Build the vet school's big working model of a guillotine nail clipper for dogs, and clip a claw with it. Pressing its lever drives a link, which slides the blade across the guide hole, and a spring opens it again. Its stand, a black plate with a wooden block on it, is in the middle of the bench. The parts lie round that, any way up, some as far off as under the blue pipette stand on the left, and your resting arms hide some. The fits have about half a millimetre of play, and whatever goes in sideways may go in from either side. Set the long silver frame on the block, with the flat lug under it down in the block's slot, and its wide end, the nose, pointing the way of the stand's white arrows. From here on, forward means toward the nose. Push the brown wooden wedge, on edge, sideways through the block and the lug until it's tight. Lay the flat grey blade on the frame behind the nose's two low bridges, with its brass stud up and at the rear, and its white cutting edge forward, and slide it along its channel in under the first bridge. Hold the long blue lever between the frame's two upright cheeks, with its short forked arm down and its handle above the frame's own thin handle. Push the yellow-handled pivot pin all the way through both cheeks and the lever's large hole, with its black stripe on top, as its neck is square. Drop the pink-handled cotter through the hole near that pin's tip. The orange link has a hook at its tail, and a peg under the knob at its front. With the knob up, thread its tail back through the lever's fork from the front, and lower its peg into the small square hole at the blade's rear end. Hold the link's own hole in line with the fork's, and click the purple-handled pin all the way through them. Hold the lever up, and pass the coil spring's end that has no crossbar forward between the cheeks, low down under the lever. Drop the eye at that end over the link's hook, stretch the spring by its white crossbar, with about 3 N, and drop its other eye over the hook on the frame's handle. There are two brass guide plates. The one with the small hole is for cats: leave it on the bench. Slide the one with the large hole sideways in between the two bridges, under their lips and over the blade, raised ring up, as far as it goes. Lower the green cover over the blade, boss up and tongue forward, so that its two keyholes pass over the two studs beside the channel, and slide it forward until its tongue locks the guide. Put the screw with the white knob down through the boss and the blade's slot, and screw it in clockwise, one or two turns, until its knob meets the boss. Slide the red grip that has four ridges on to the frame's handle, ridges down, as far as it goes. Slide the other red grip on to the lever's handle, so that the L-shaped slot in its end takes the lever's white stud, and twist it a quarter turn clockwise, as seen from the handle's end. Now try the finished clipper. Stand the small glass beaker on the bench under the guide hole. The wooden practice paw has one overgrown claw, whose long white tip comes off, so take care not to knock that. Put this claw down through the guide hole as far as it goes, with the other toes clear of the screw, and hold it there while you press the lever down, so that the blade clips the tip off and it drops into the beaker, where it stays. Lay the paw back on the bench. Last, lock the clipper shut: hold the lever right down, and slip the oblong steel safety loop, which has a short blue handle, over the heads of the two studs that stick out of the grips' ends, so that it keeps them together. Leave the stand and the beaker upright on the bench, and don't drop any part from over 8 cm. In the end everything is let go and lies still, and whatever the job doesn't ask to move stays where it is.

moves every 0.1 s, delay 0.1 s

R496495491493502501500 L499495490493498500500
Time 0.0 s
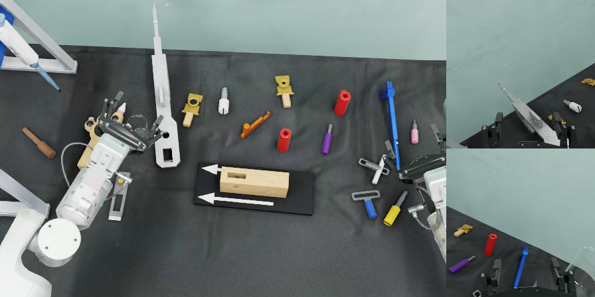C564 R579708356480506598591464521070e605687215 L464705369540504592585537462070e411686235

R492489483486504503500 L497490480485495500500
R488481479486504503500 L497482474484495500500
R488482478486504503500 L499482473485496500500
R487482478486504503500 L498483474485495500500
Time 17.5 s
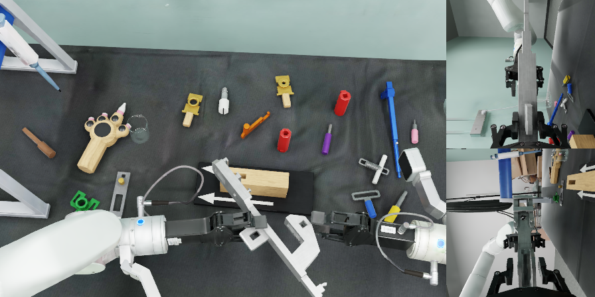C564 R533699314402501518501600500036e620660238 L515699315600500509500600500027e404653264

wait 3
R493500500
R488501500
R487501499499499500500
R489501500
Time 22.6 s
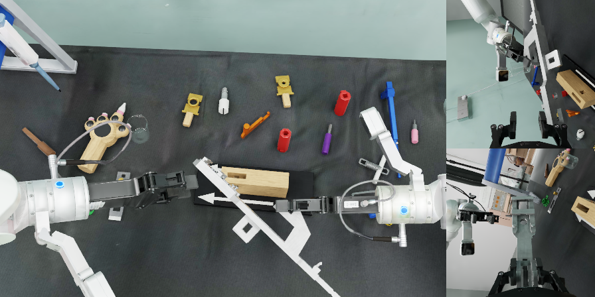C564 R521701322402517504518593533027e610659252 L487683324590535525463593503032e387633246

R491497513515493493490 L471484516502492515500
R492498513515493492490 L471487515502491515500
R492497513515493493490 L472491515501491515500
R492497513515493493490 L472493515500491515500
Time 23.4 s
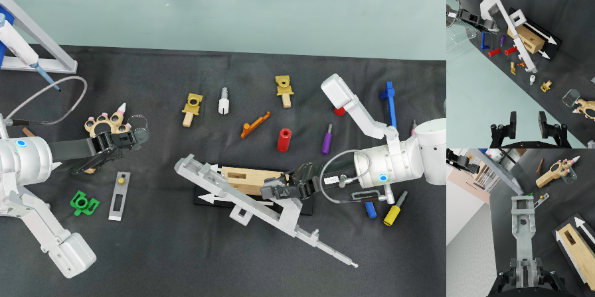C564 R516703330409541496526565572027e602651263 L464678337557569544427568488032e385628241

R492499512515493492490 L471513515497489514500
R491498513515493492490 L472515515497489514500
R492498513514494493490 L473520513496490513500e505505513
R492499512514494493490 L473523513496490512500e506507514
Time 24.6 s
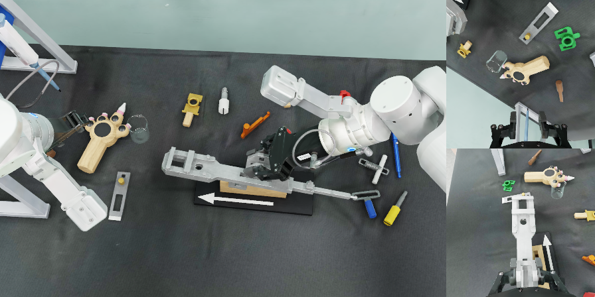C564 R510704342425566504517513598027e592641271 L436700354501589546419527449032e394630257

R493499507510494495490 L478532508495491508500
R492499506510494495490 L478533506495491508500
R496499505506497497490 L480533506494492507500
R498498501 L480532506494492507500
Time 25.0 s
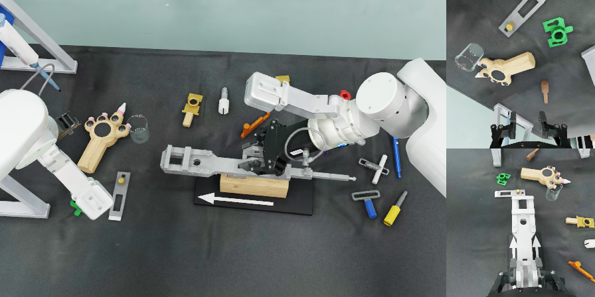C564 R508705345429570507511502599027e590640272 L429710358489590541423518439032e398633263

R498498500 L482530505495493506500
R498498500 L486522502496495505500
R498499500 L488518501497495504500
R498499500 L489517501497496503500
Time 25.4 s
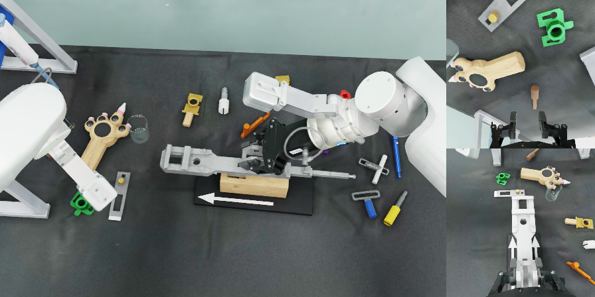C564 R508704345429571507511501599027e590639272 L424719360479591535428510432032e404636269

L490517500497497503500
L491514500497497503500
L493512499497498502500e508498507
L494510498498498502500e507497506
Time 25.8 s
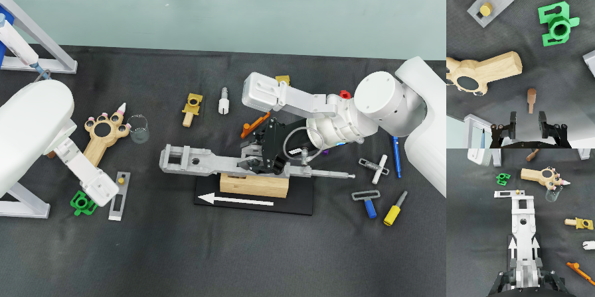C564 R508704345429570507510501599027e590639272 L422724362475592532430506428032e408638272

L492507501499499503500
L494508501499499502500
L494509499498498502500
L495508498
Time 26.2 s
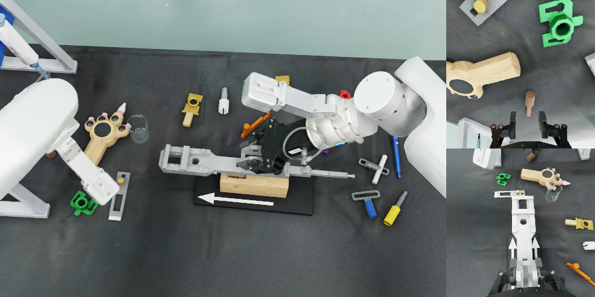C564 R508704345429570507510501599027e590639272 L420726363473591530432504427032e410638274

L496505497
L496503497
L496503497
L496503497
L497503497
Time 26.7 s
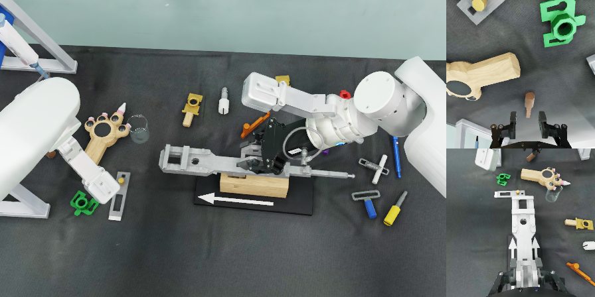C564 R508704345429570507510500599027e590639272 L419727363472591529432503426032e411638274

L498502497
L498502498
hold
hold
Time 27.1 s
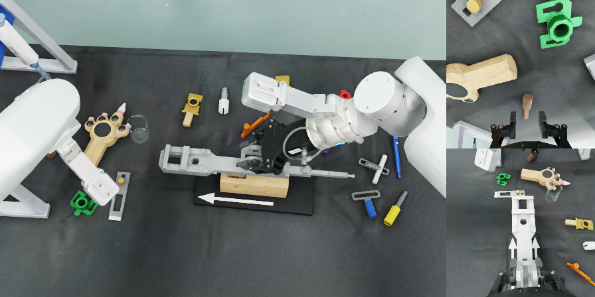C564 R508704345429570507510500599027e590639272 L419728362471591529432502426032e411638274

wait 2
R501502501
R502504501499500501490
R502505501
R502505501
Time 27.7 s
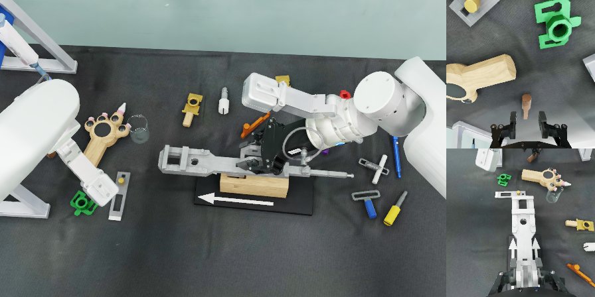C564 R508705345429570506510501600027e589640272 L419728362471591529433502426032e411638274

R501503501
R502503501
R502504501
R502505500
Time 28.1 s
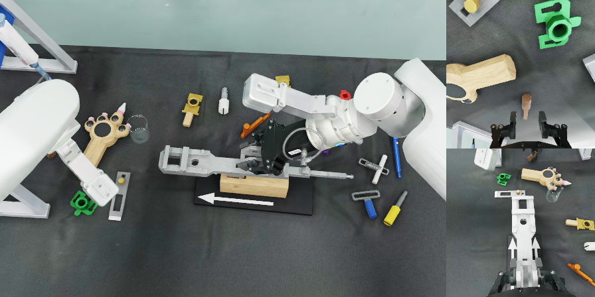C564 R508706345429570506510501600027e589640272 L419728362471591529433502426032e411638274

R502505500
R502505501
R502506501
R502507500
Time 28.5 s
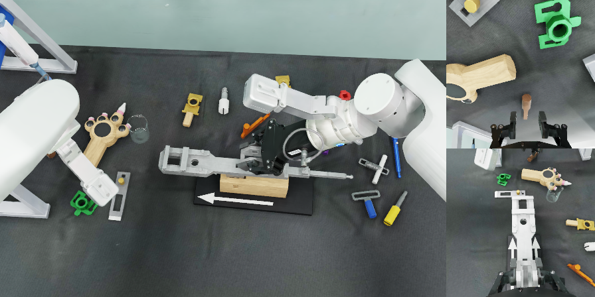C564 R508706345428569506510501600027e589640272 L419728362471591529432502426032e411638274

R500500500500500500490
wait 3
R501500500
R502500500500501499490
hold
hold
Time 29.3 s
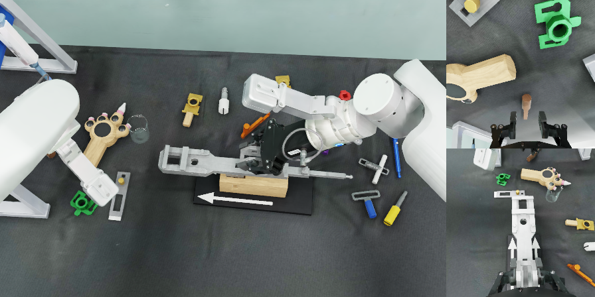C564 R507706345429570507510501599027e589640272 L419728362471591529432502426032e411638274

hold
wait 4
R500501501
R500501501499501500490
R500502501
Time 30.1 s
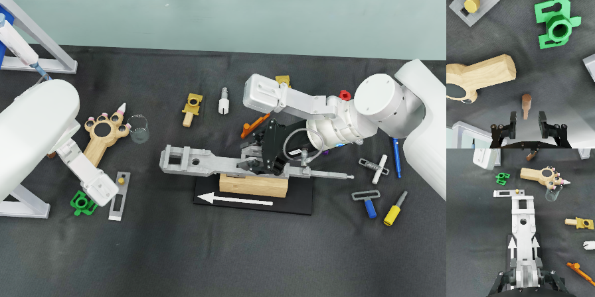C564 R508706345429570507511501599027e589640272 L419728362471591529432502426032e411638274

R500503500
R500503500
R500503500
R500503500
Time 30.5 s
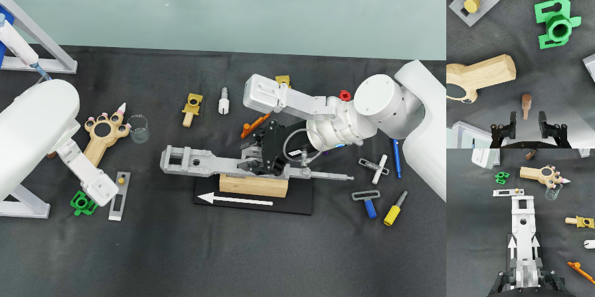C564 R508707345429570507511501599027e589641272 L419728362471591529432502426032e411638274

R500504500
R500505500
R500505500
R500506500
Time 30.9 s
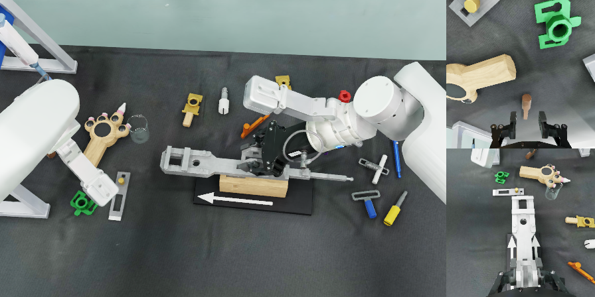C564 R508708345429570507511501599027e589641272 L419728362471591529432502426032e411638274

R500508500
R500509500
R500509500
R500506500
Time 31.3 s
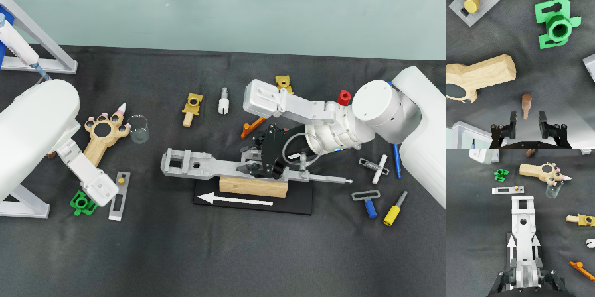C564 R508710345429570507511501599027e588642272 L419728362471591529432502426032e411638274

R500506500
R500508500
R500506500
R500504500
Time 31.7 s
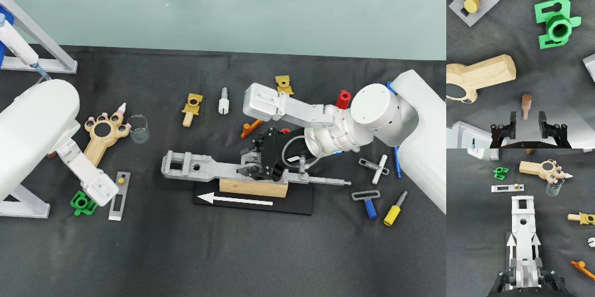C564 R508712345429570507511501599027e587643272 L419728362471591529432502426032e411638274

R500504500
R500504500
R500504500
R500504500
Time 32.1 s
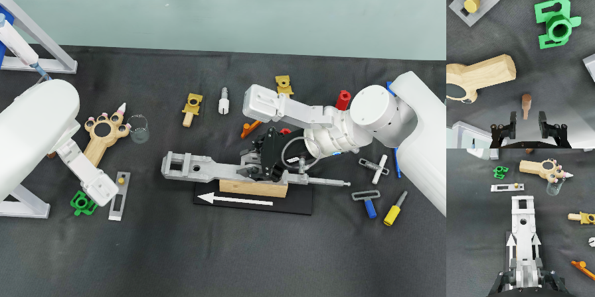C564 R508713345429570507511501599027e587644272 L419728362471591529432502426032e411638274

R500504500
R500504500
R500503500
R500503500
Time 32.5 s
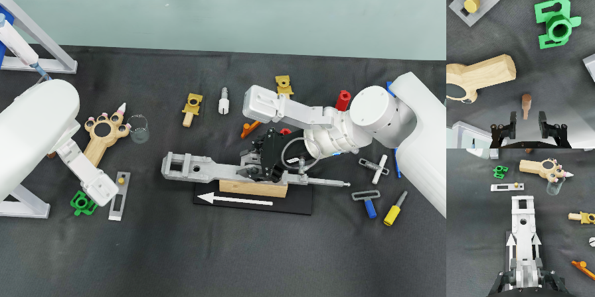C564 R508713345429570507511501599027e587644272 L419728362471591529432502426032e411638274

R500502500
R500502500
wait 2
L499507501500500498489
L498513502500499497489
L498514501499499498493
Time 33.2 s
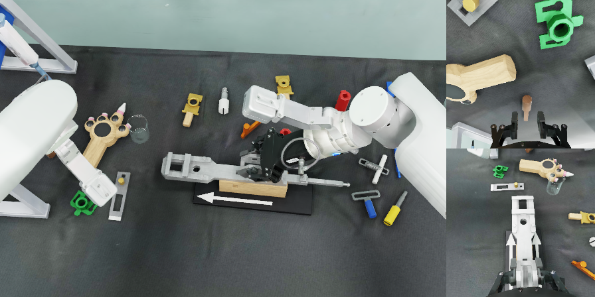C564 R508714345429570507511501599027e587644272 L418730362473592528433503426023e412639275

L502509502
L501506502
L501506502
L500507502
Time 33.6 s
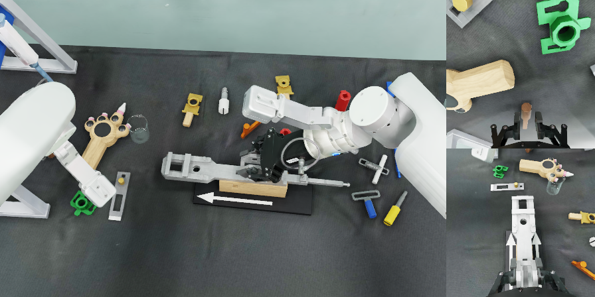C564 R508714345429570507511501599027e587644272 L417733363473592528433503426021e413641275

L501507502
L500507502
L499507502
L500504501
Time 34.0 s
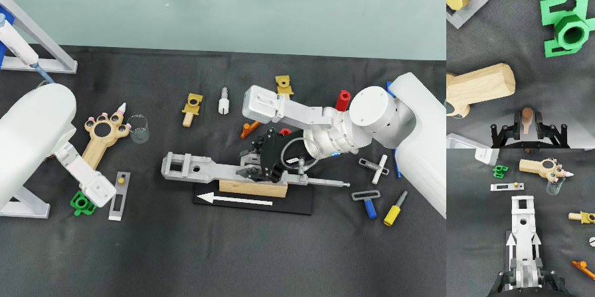C564 R508714345429570507511501599027e587644272 L417736364474592528433503426021e414643276

hold
hold
hold
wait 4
L500500500500500500484
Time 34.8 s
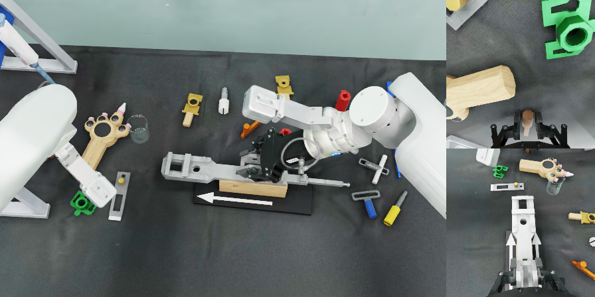C564 R508714345429570507511501599027e587644272 L417737364474592528433503426021e415643276

L500500500500500500484
L500500500500500500491
L500500500500500500492
L500500500500500500492
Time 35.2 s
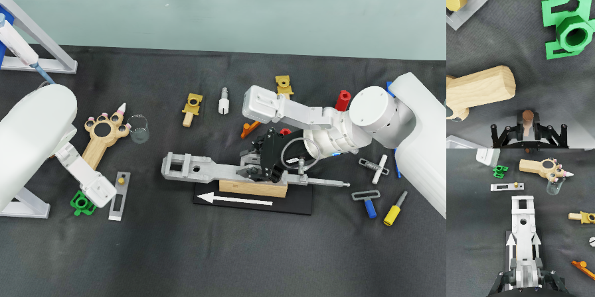C564 R508714345429570507511501599027e587644272 L417737364474592528433503426014e415643276

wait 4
L500490500
L500480500
L510474493501501500490
L520474486501503500490
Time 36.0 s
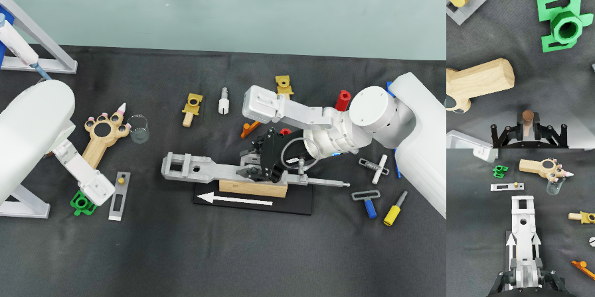C564 R508714345429570507511501599027e587644272 L417732363473592527433503426014e413641275

L527480482501506500490
L528485481501506500490
L527489479500505500490
L526491479501506500490
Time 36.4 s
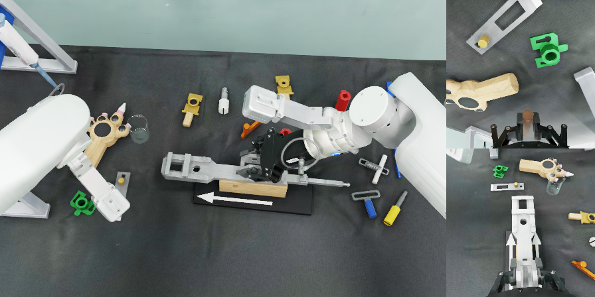C564 R508714345429570507511501599027e587644272 L428725355475592530428503431014e407636272

L527493479501507500490
L526494478501507500490e495488496
L527495478501508500490e497487497
L527496478501510501490
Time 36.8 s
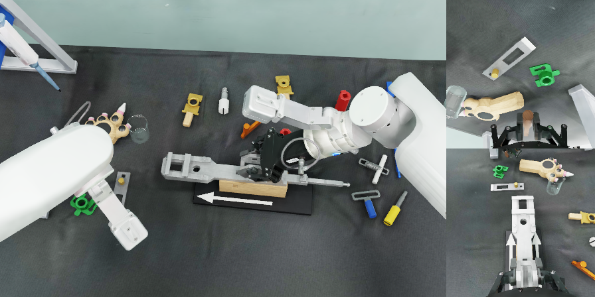C564 R508714345429570507511501599027e587644272 L439723346478592533422503438014e404633269

L527498479501510501490
L527501478501510500490
L527502477501510500490
L527502477501510500490
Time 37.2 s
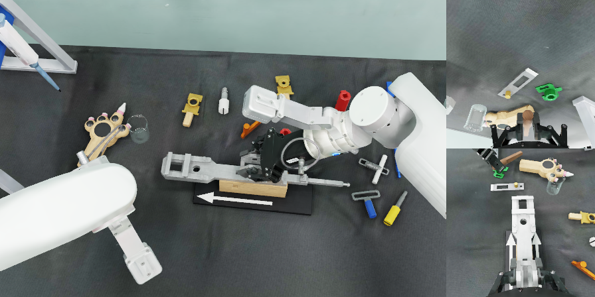C564 R508714345429570507511501599027e587644272 L450722337482591538413504450014e404631269

L528503477500511500490e504492504
L529504477500511500490e507492506
L528501480501511501490
L530502481501511501490
